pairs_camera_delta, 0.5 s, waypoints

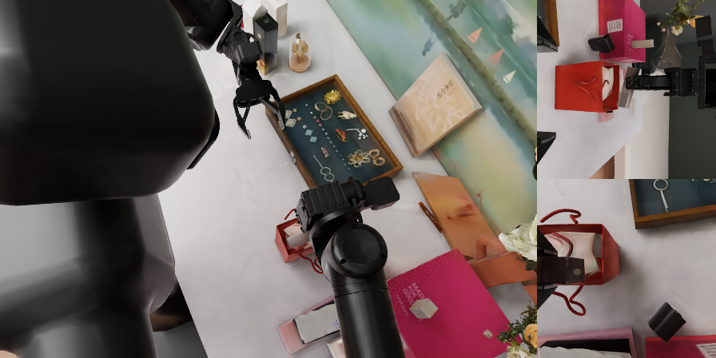R 99 114 746, 0 38 93, 32 88 -36, 23. L -6 -108 820, 31 95 -2, -94 30 -13, 74. Camera 936, 0 -38 -93

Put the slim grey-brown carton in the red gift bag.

R: position x=+2 y=+6 z=+13 rotation rx=-0.2 ry=+0.2 rz=-0.1 grip=-12 | L: position x=+0 y=+0 z=+0 rotation rx=-0.1 ry=+0.0 rz=+0.1 grip=+2
